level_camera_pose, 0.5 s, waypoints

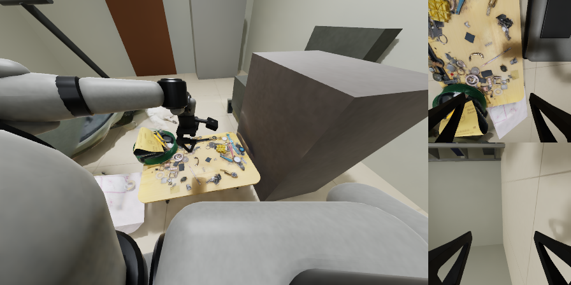R 512 751 -312, 1 11 -99, 1 99 11, 89. L -92 353 348, 1 100 -2, 0 -2 -100, 89. Base. Camera 629, 0 71 70, 100 -1 0
R628688172501511401501599511089 L477588337501600498500498400089 B500500500

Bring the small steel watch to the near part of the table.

L477588337501600499500499400089 B524507494
